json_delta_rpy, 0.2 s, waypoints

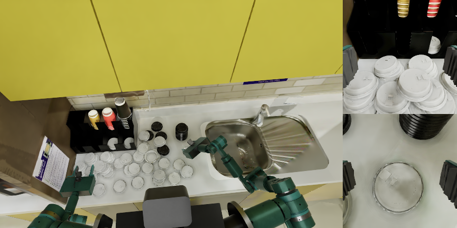R 477 -150 76, 48 29 -83, 57 -82 4, 79. L 361 461 168, 94 -3 -35, -3 -100 0, 80. Camera -96 -13 1300, 57 -3 -82, -9 -100 -2

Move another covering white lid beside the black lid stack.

{"right": {"position": {"x": 1.8, "y": 4.2, "z": 12.8}, "rotation": {"roll": 0.4, "pitch": -0.3, "yaw": -0.3}, "grip": 1.00}, "left": {"rotation": {"roll": 0.0, "pitch": 0.0, "yaw": -0.1}}}
